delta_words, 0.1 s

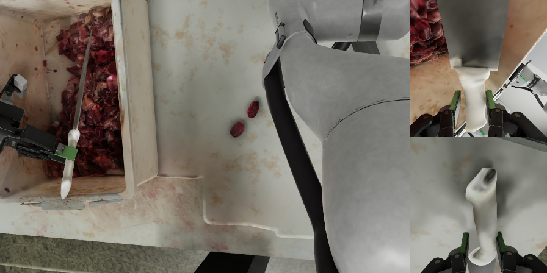R 62 809 174, -1 99 -16, 95 6 30, 42. L -479 678 -93, 74 56 -37, 67 -68 31, 41. Camera 841, -28 96 -7, 96 28 0

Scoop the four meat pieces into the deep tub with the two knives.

R right 1 up 14 near 2 tipnear 2 cw 1 close 39 L right 3 up 1 away 4 tipaway 2 ccw 2 tipright 8 close 40
